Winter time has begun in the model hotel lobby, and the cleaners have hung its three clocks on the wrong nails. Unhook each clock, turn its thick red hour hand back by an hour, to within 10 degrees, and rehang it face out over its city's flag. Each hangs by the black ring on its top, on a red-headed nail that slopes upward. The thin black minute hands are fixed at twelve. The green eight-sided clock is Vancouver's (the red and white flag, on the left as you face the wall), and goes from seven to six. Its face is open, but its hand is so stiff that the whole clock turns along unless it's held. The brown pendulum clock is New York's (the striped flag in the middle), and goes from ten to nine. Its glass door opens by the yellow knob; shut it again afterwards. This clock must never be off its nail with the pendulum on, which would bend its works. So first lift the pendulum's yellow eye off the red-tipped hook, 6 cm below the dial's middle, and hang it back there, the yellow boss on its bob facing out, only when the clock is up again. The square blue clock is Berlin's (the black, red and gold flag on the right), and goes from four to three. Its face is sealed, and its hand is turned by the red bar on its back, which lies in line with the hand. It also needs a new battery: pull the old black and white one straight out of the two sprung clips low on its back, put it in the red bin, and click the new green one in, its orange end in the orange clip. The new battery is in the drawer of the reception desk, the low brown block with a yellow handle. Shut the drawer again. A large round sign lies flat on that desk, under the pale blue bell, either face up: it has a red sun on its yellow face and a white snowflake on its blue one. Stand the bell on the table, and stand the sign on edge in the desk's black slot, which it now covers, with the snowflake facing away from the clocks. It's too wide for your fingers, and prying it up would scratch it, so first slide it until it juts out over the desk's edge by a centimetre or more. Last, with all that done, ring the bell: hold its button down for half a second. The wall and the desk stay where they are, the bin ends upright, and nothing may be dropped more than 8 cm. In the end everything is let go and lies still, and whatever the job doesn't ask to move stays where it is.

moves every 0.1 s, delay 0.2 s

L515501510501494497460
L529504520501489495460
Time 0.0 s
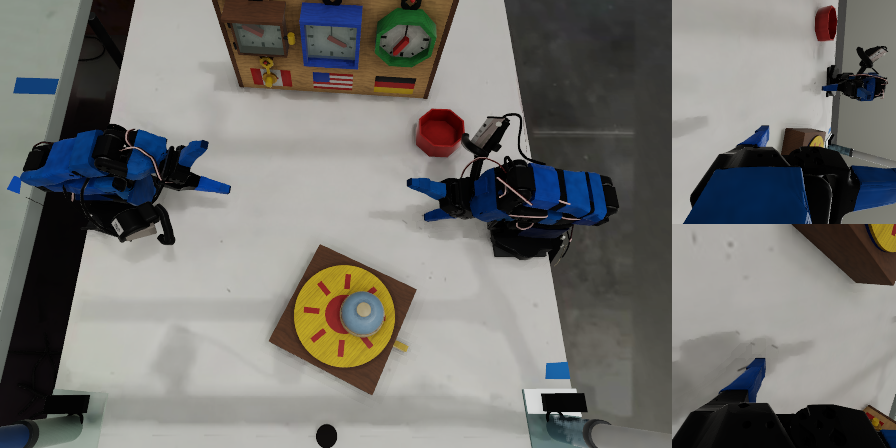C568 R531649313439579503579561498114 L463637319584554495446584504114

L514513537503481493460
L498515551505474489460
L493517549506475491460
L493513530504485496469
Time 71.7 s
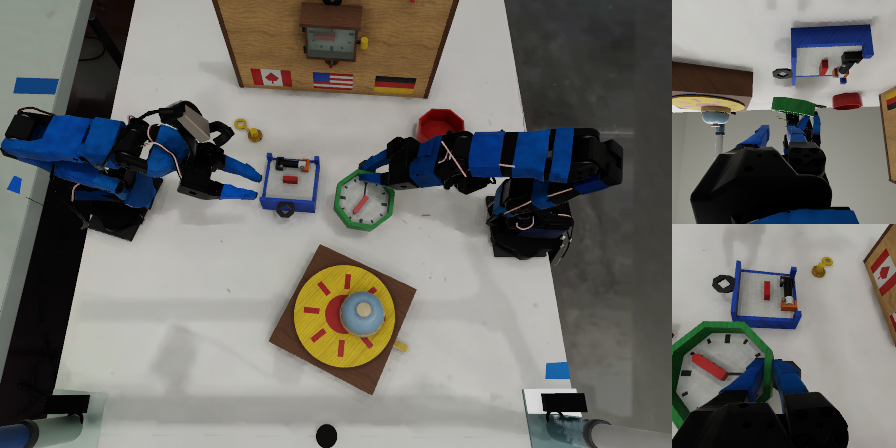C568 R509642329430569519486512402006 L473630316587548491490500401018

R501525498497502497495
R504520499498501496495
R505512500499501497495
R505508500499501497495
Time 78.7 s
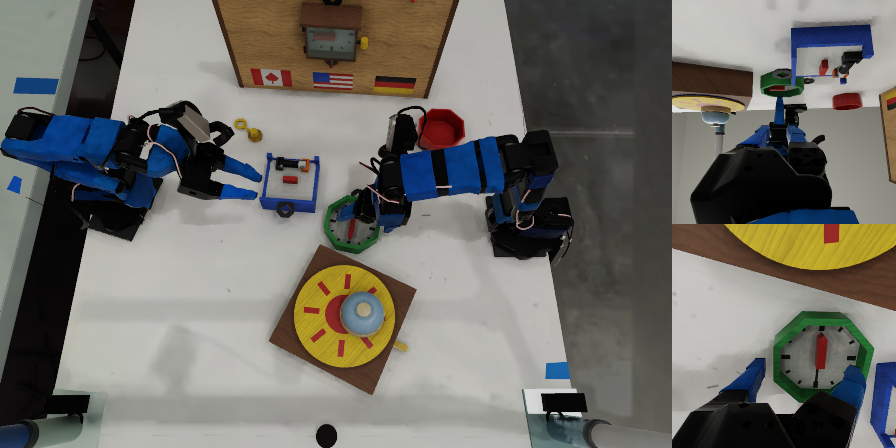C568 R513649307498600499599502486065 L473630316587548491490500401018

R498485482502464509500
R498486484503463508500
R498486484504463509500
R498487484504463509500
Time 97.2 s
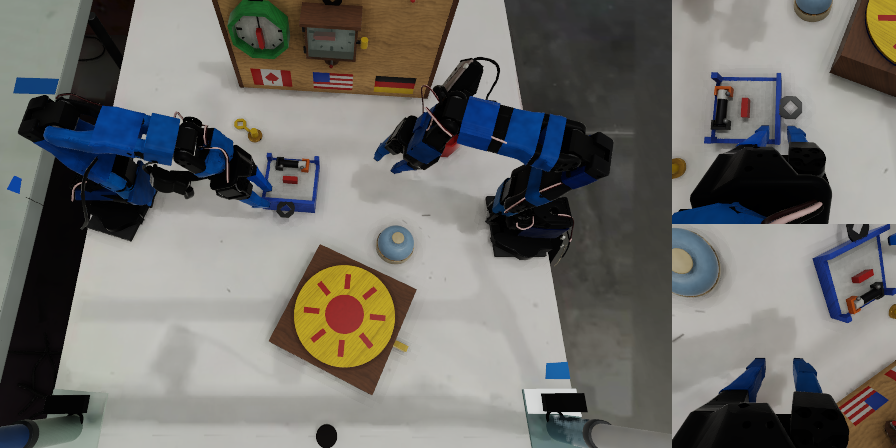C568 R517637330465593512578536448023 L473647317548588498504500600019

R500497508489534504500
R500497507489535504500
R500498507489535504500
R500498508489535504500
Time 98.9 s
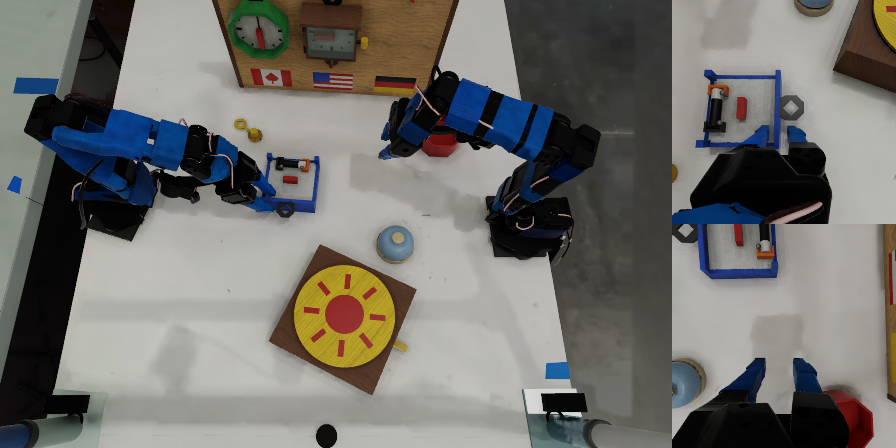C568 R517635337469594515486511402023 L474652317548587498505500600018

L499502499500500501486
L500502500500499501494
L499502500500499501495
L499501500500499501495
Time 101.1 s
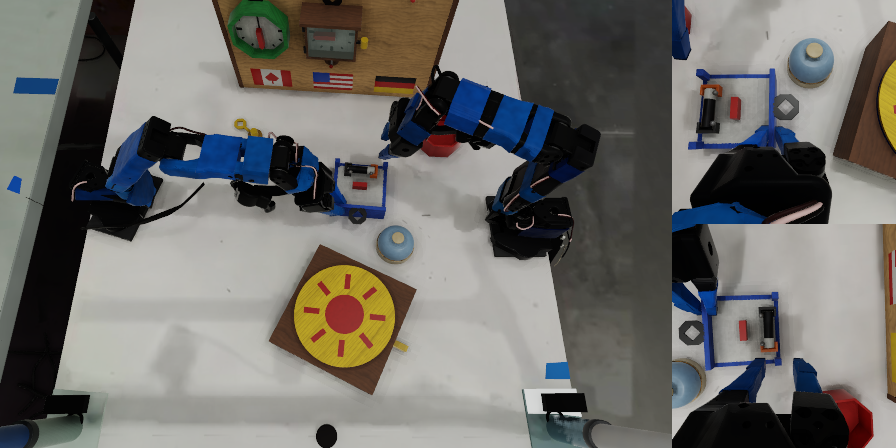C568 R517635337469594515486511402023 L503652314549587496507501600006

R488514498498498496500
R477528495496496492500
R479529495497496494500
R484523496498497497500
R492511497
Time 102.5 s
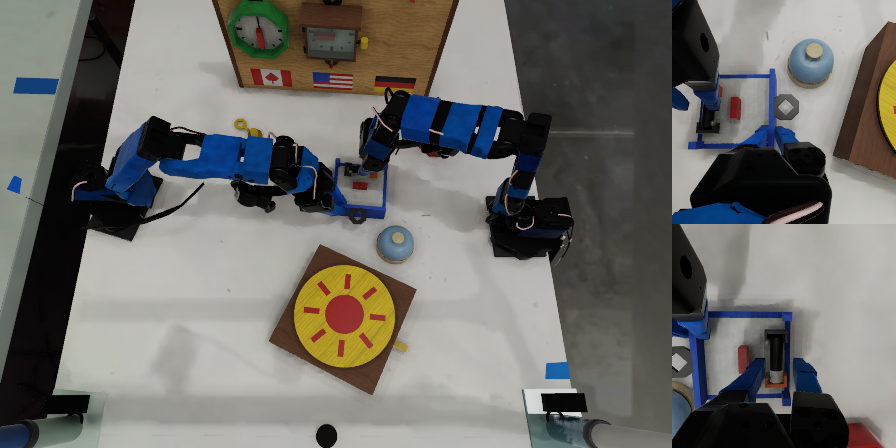C568 R510647337479597509492507401023 L503652314549587496507501600006

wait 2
R501507499
R501515499500500499500
R504515502499501497495
R505511507500502498495
R503506506500501499479
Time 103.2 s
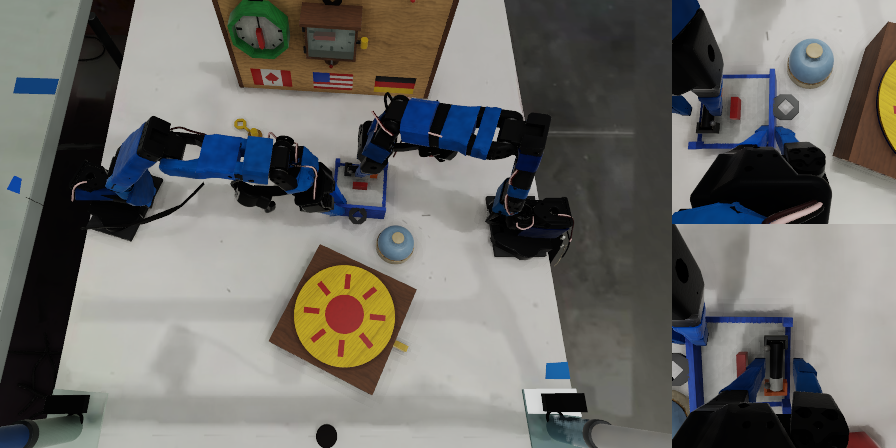C568 R509649337477597510492508401022 L503652314549587496507501600006

R504504503499501498482
R503502502500500498490
R503502501500500498490
R502502502500500499490
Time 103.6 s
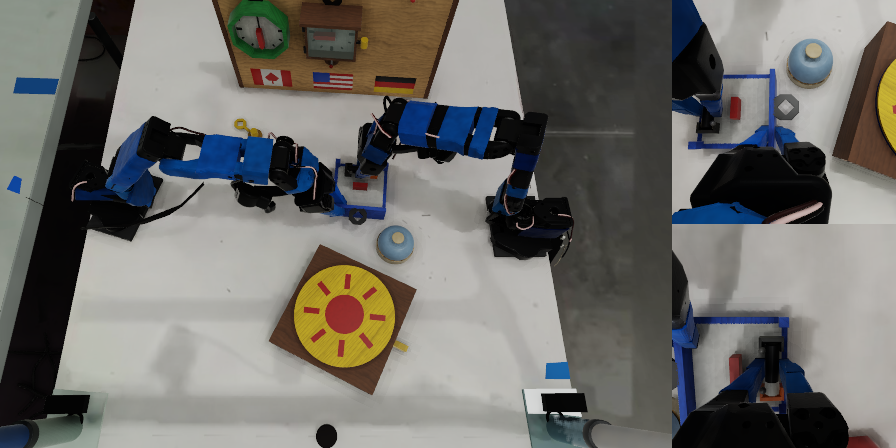C568 R509651338477597510491508401011 L503652313549587496507501600006

R502498502
R501492502
R501490501
R501489501
R501485502
R501482502
R500488502
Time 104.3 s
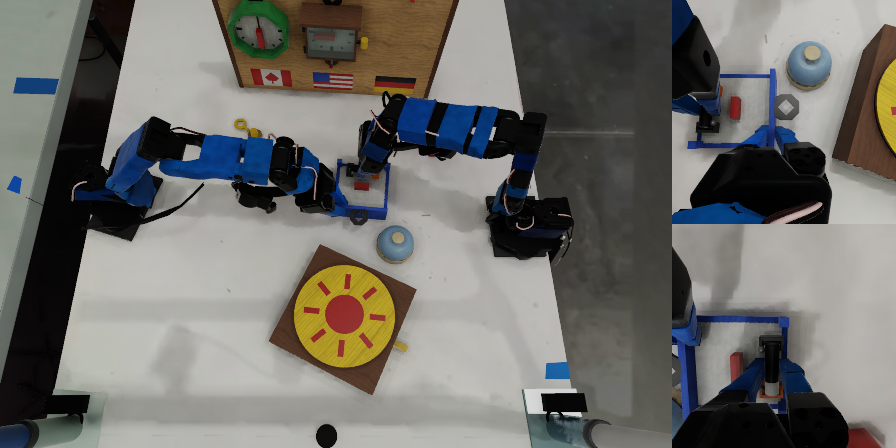C568 R510649337480598509491507401011 L503652313551586496508500600006

R499494502
R499496502
R499496502
R500497502
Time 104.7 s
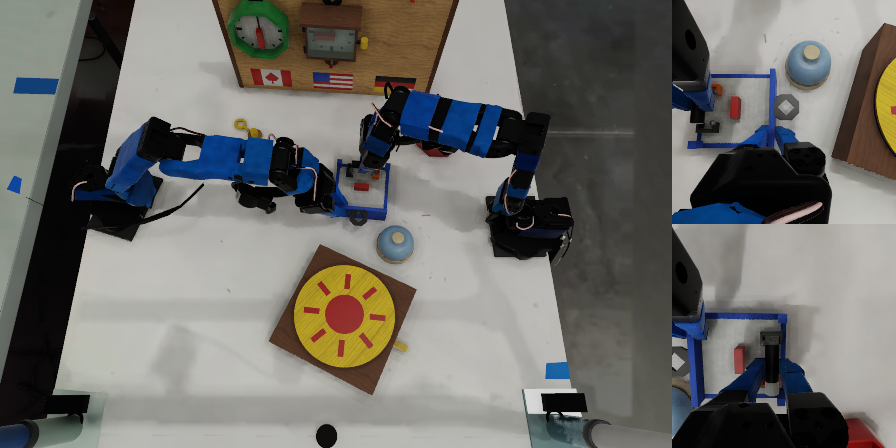C568 R510646337481598508491507401011 L503652313550586496508500600006

R500497502
R500498501
hold
hold
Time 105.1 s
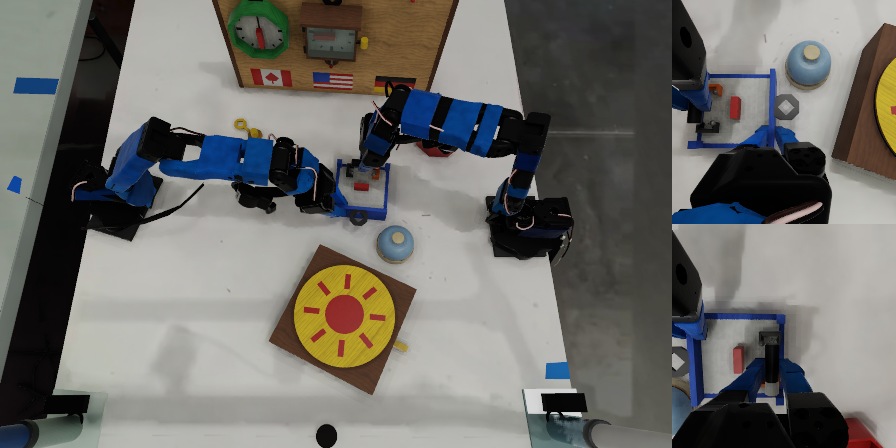C568 R510645338480598509491507401011 L503652313550586496508500600006

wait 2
R521498513503494499490
R543497525506488497490
R553499527506490493490
R553498526505492492490
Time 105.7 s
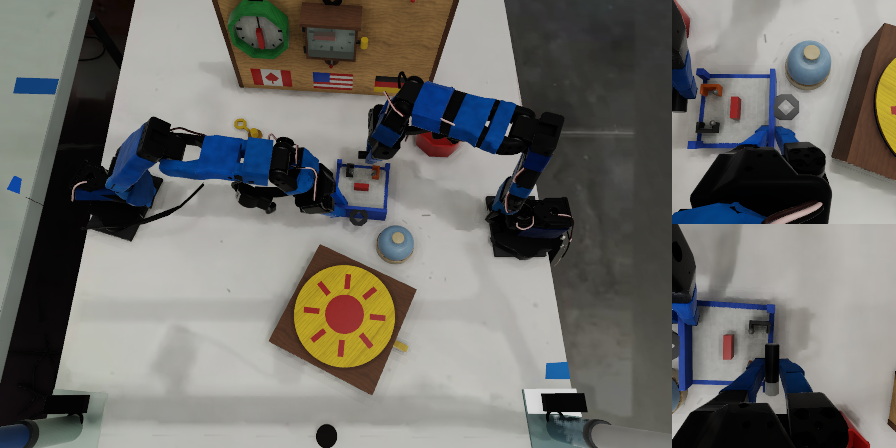C568 R515643342479597512498512401011 L503652313550586496508500600006

R551498526504494492490
R550498525503496492490
R535510517501498495490
R519522509500499497490
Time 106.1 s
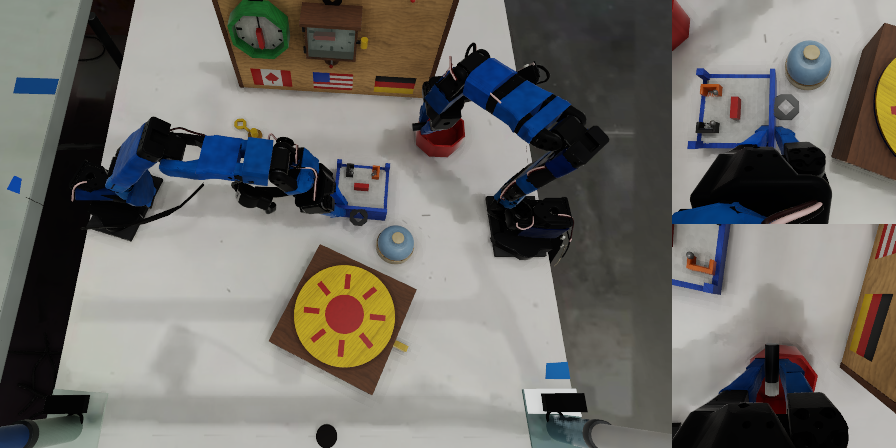C568 R537641354486597518512520403011 L503652313550586496508500600006

R507516502
R502507498
R500503498
R500503498
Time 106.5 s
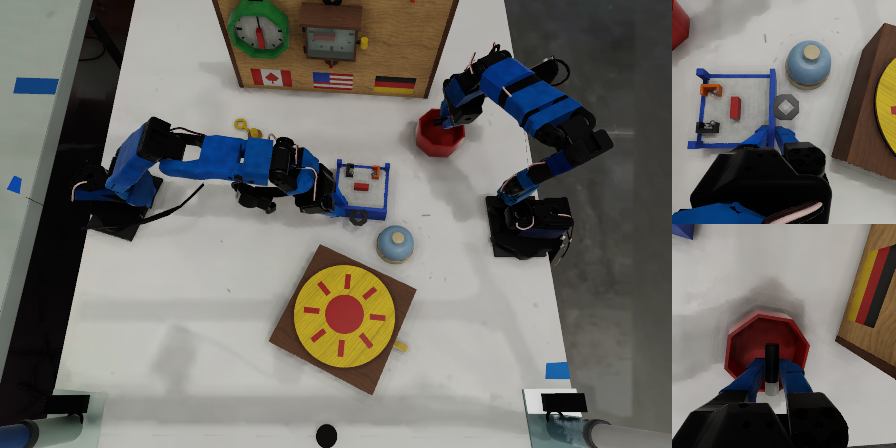C568 R544645358489597520514522403011 L503652313550586496508500600006

R500503499
R500503498
R500502499
hold
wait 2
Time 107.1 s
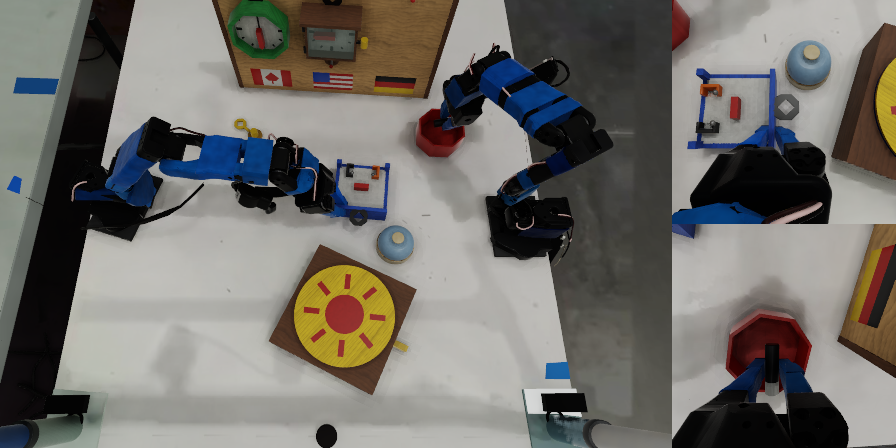C568 R544645358489598519514521403011 L503652313550586496508500600006

hold
R500509500
R501517500
R502521498
R501521499
R501512499
R501503499
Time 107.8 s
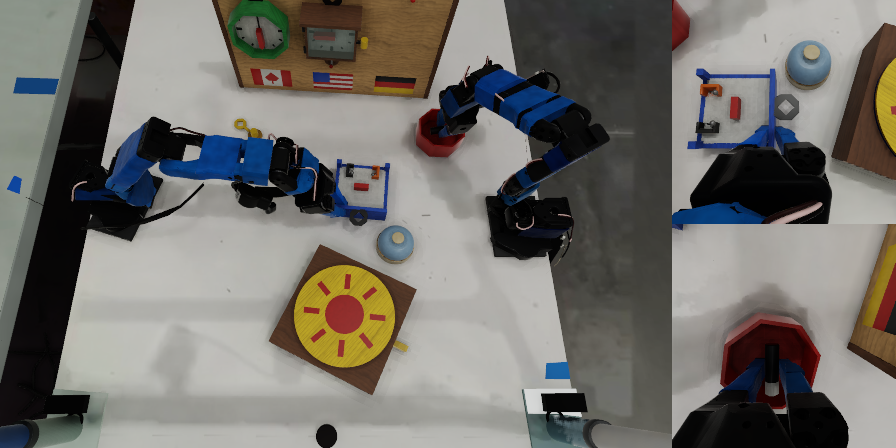C568 R544652358489597520514521403011 L503652313550586496508500600006

hold
hold
R501500500500500500514
R501499500500500500512
R500500500500500500509
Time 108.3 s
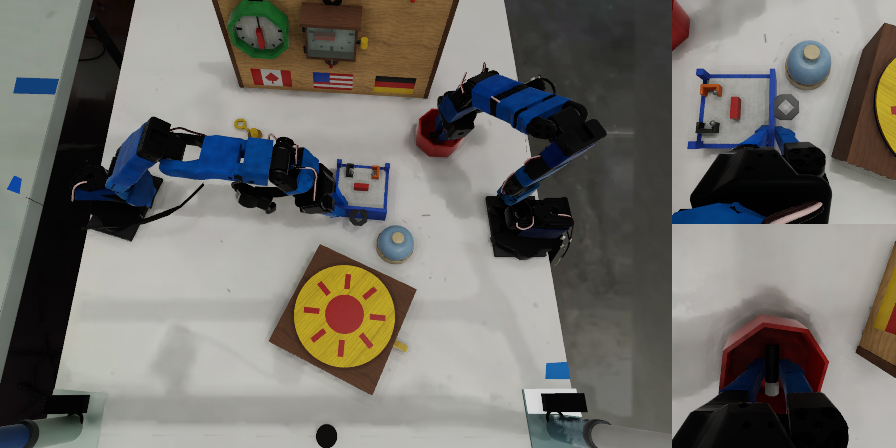C568 R544654358489598519514520403012 L503652313550586496508500600006

hold
hold
hold
hold
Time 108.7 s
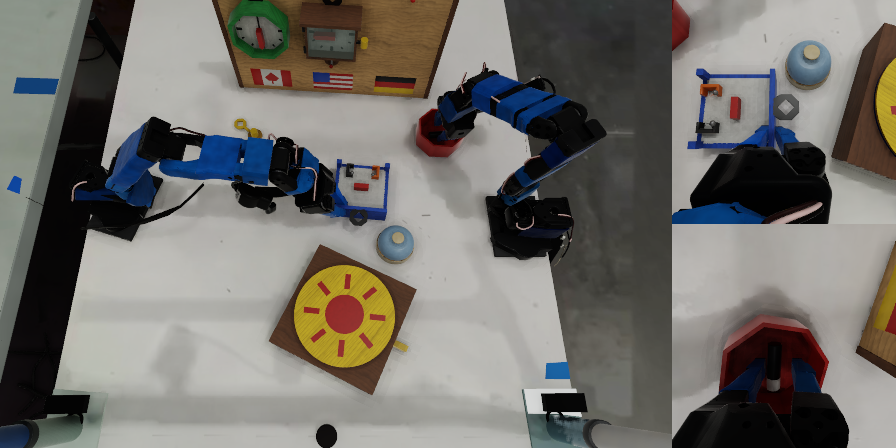C568 R544654358489598519514520403022 L503652313550586496508500600006

R499482500501499500500
R497465500501498501500
R478462496506485503500
R463469487508473504500
R454474475509465505500
R453478470510462506500
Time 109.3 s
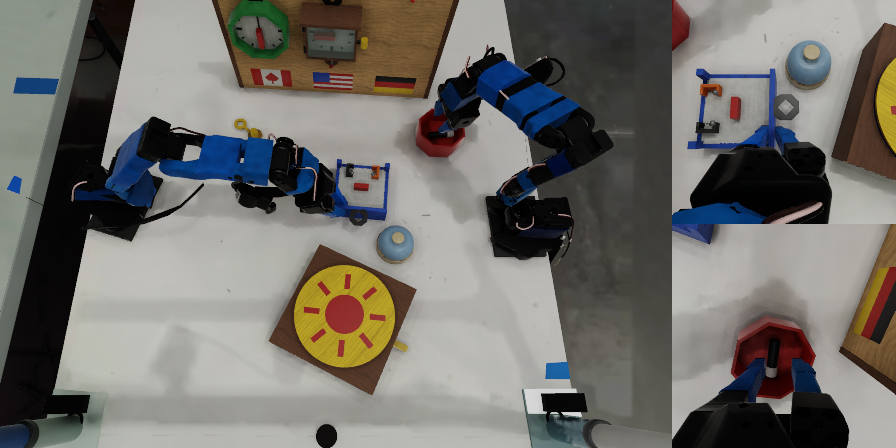C568 R540644355487597519527522406022 L503652313550586496508500600006

R455479462510461507500
R459479458509462507500
R465479453508462507500
R469479449508462509500
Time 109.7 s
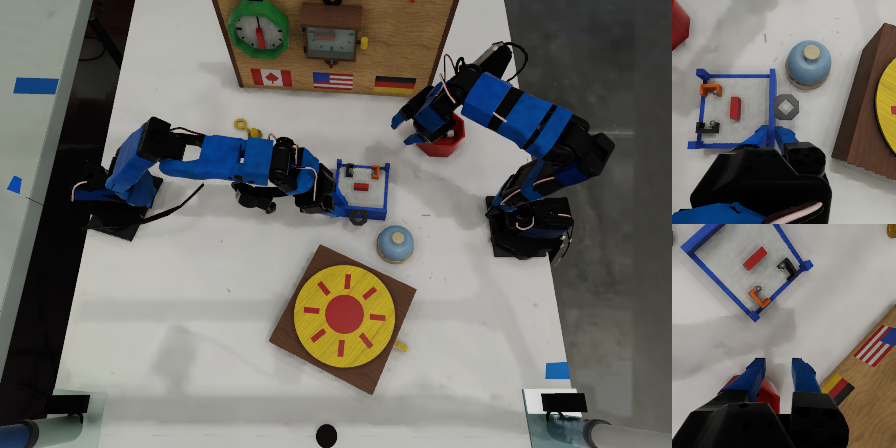C568 R521635341468593519569537437022 L503652313550586496508500600006

R475479445507463510500
R480478444506464510500
R487478442506464511500
R491480439505465511500
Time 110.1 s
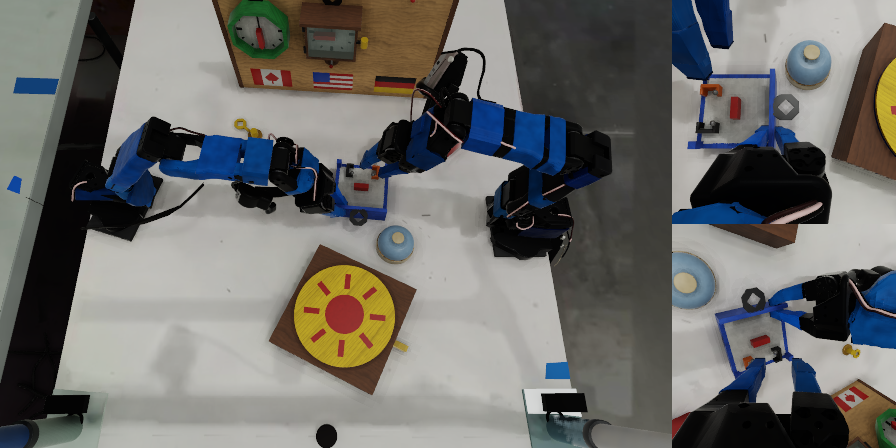C568 R510627319451587506586549486022 L503652313550586496508500600006

R500488438504465506500
R508495439505465502500
R513513443508467492500
R516526447512469485500
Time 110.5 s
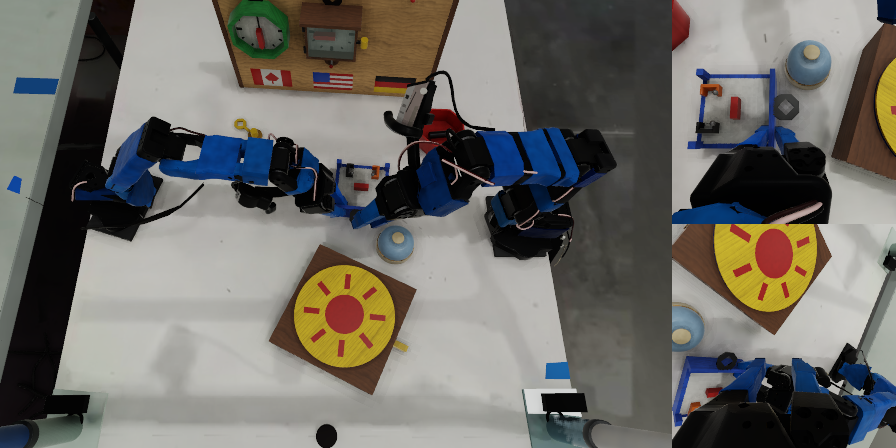C568 R508621294443581484574558533022 L503652313550586496508500600006

R520534452514471481500
R523535456515472482500
R525536461515474483500
R525534466515477485500
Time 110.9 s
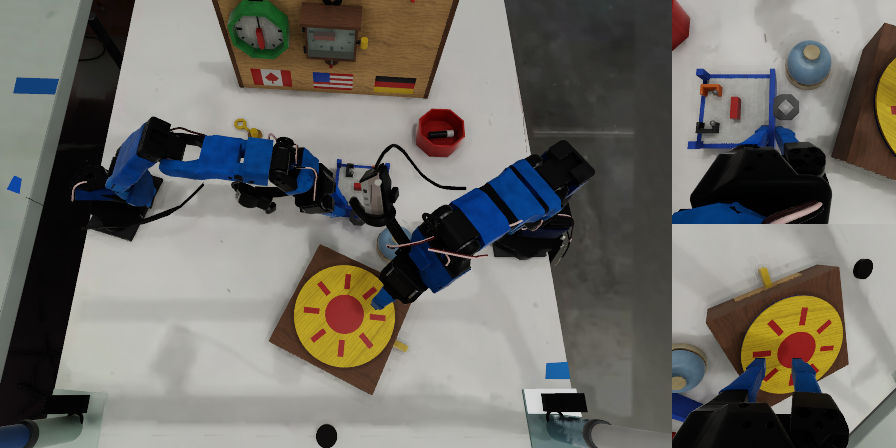C568 R515633273473594481562532572022 L503652313550586496508500600006

R515531480510486490500
R506529491505494495500
R501516497502499498500
R502505498
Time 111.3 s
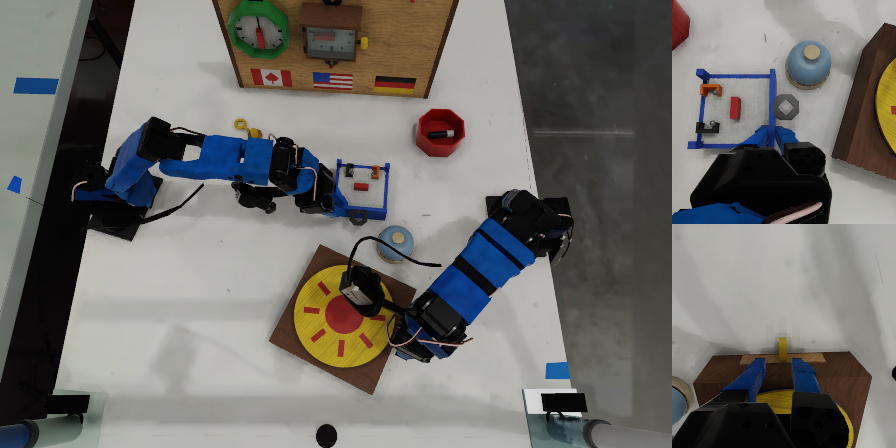C568 R523647263496600495544507589022 L503652313550586496508500600006

R501500498
R501500498
R502501498
R502501498
R501500498
hold
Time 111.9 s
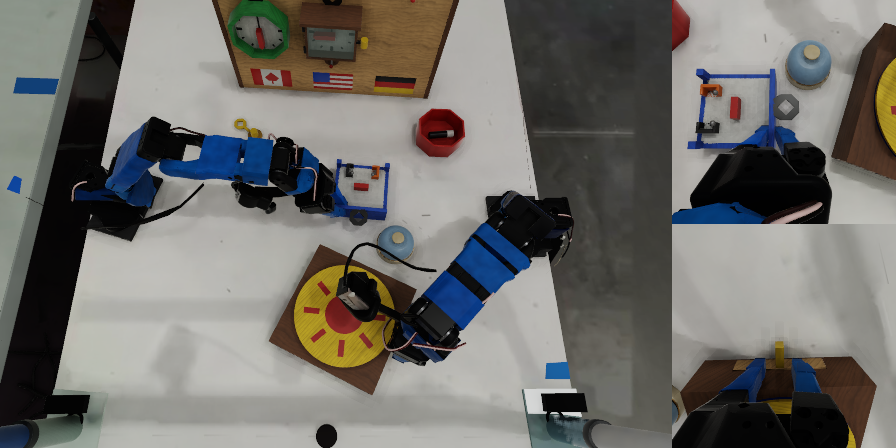C568 R523650262497600495544506590022 L503652313550586496508500600006

hold
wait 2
R500506500
R500511500
R501514500
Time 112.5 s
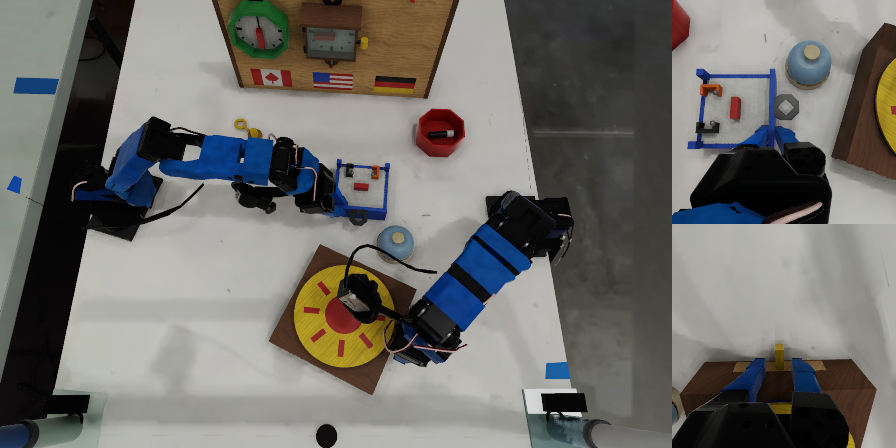C568 R523650262497600495544506590022 L503652313550586496508500600006

R501514500
R499507498500500500493
R498501496500500500493
R499500497500500500481
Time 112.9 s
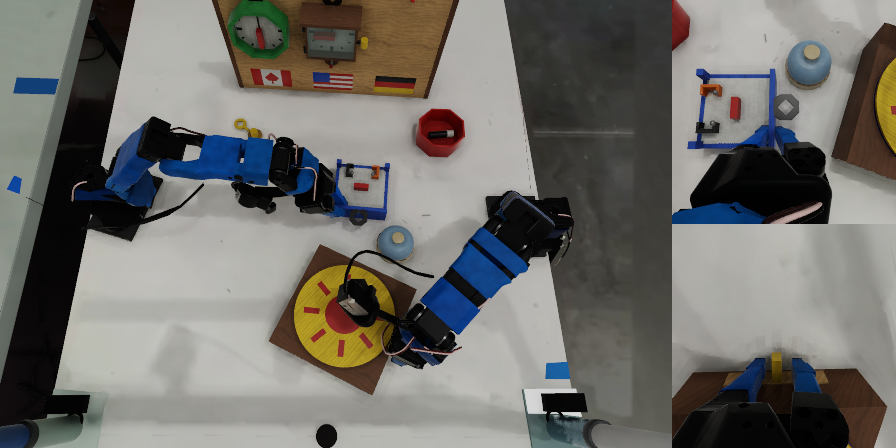C568 R523655262497600495543506590021 L503652313550586496508500600006

R499498498500500500484
R500499500501500499493
R500498500500500500493
R500499501500501500493
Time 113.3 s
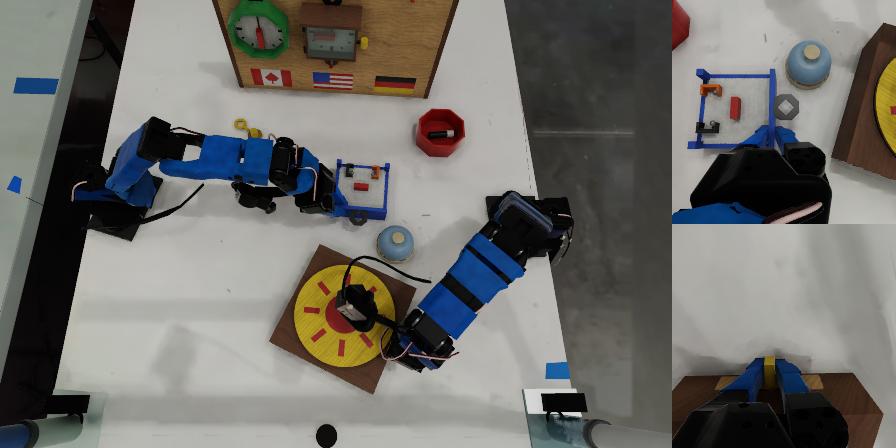C568 R523656260497600495543505590008 L503652313550586496508500600006

R504499498
R507498495499500501493
R514498492
R519499491
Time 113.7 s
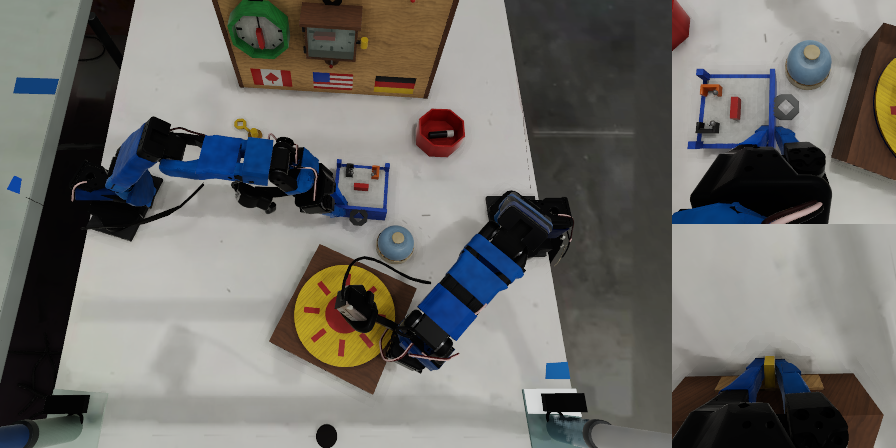C568 R523656260497600496543505590008 L503652313550586496508500600006

R521498490499500500493
R521498490
R520499490
R519498490
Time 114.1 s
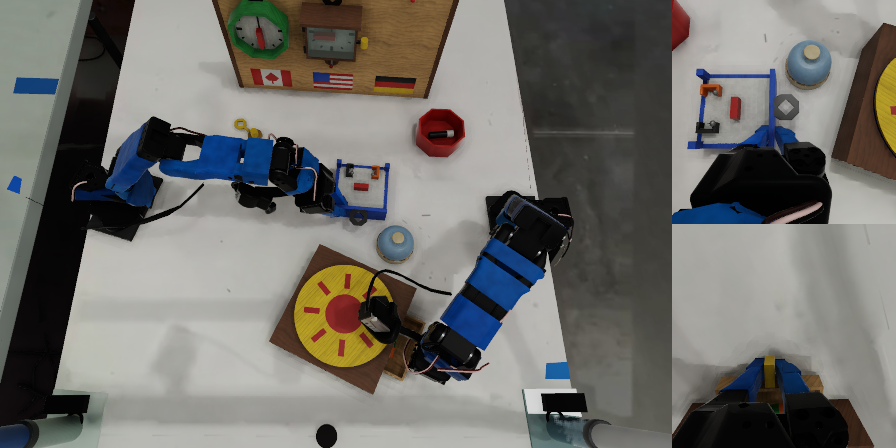C568 R531656256498600495543505590008 L503652313550586496508500600006

R515498492
R511498494
R506498496
R503498498
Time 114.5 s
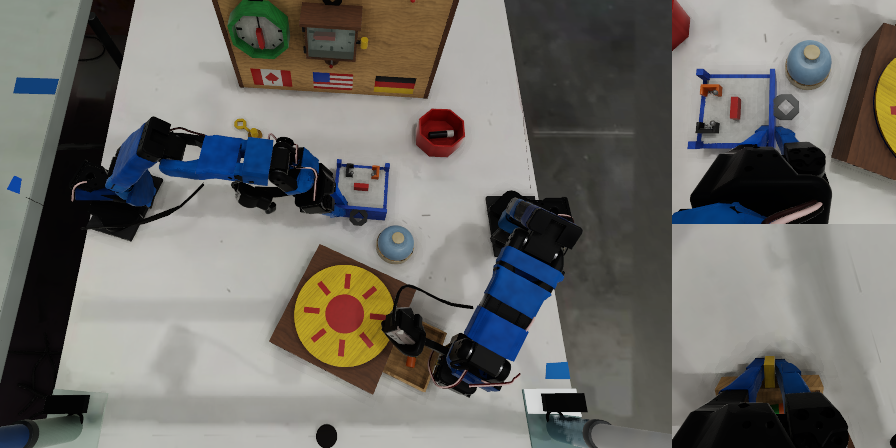C568 R538656253498600495543505590008 L503652313550586496508500600006

R501498498
R501498498
R501498499
R501498498
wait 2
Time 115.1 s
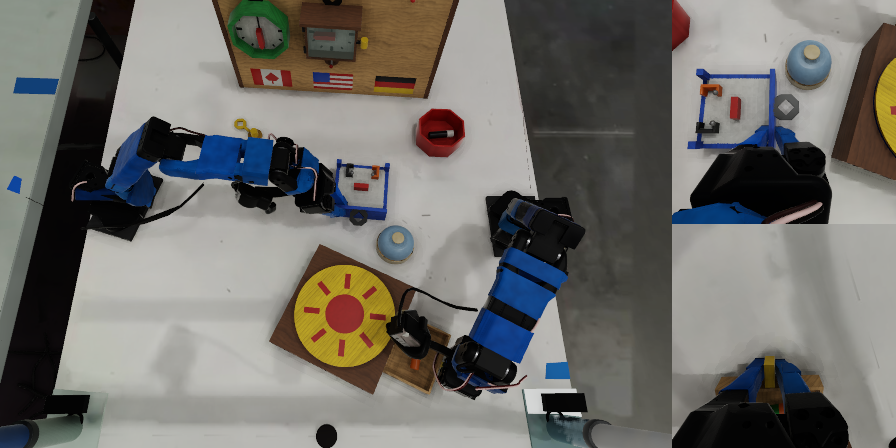C568 R539656253498600495543505590008 L503652313550586496508500600006

hold
R500499500500500500515
R500499500500500500515
R499499499499500500512
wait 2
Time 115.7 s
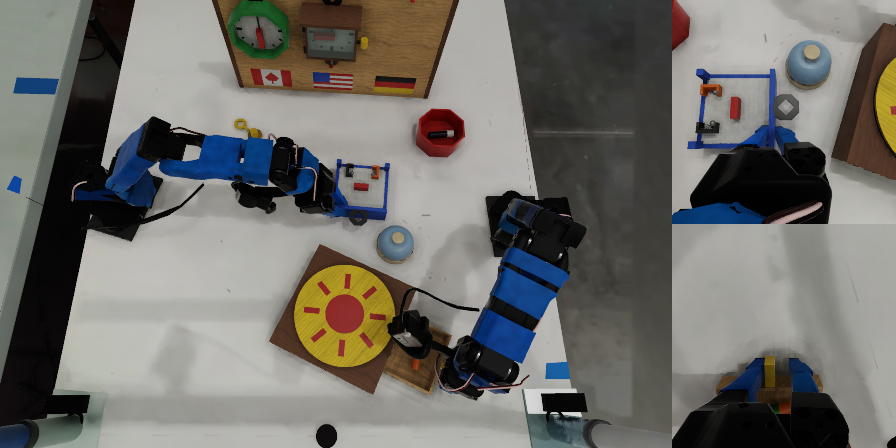C568 R539655253498600495543505590020 L503652313550586496508500600006

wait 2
R499491504501501500500
R499483508501503499500
R495483510499517500500
R491488509496530500500
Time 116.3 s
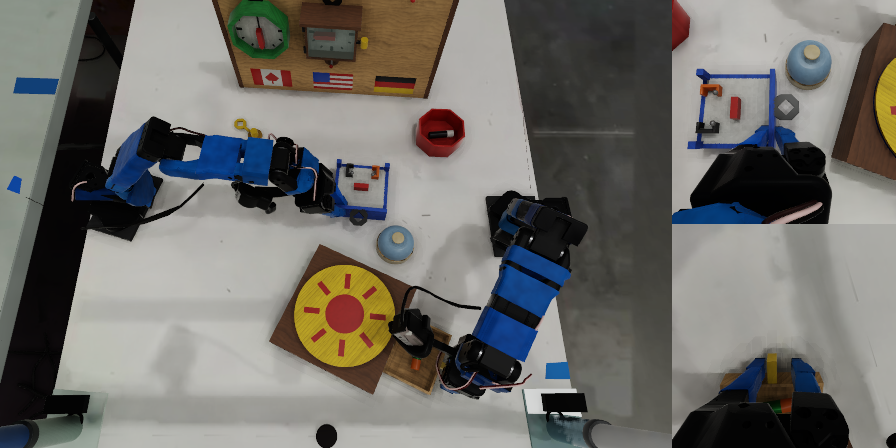C568 R540653253498600495543505590021 L503652313550586496508500600006

R489493511496535499500
R490497512497535498500
R490497511496535498500
R489497512496535498500
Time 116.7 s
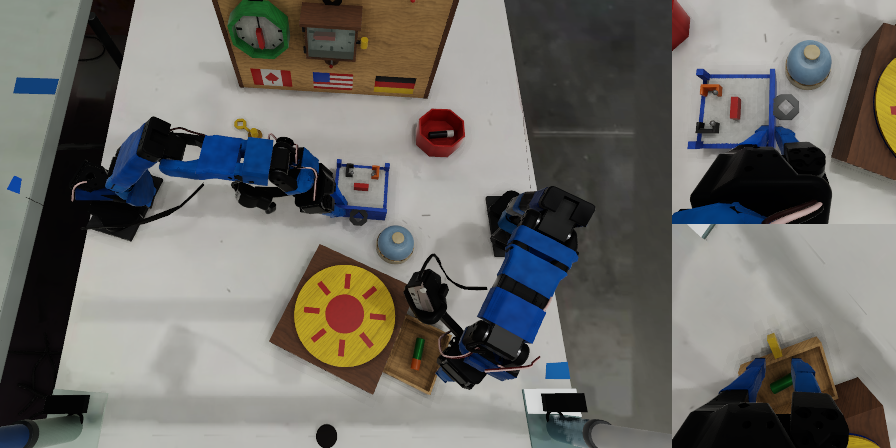C568 R537647256495599490576510565021 L503652313550586496508500600006

R489497512496535498500
R490497511495535498500
R490497511495535498500
R489498512495535497500
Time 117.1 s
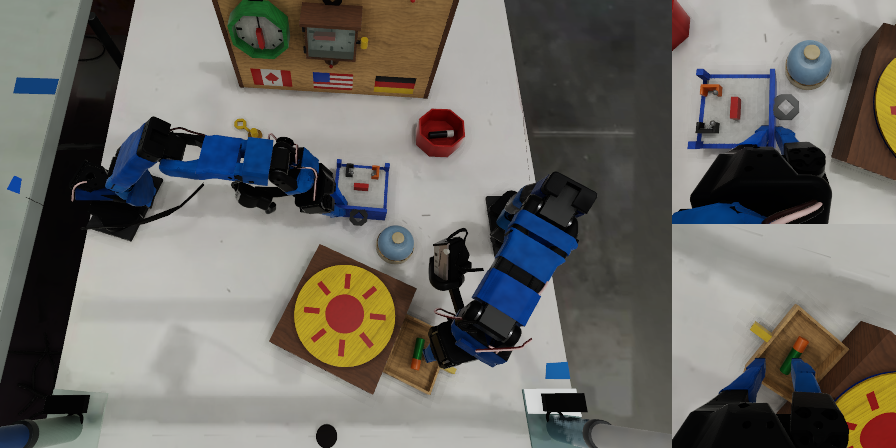C568 R532645260491599487598512517021 L503652313550586496508500600006

R489497512495536497500
R490497512494536497500
R493499508497520498500
R497502504500505499500
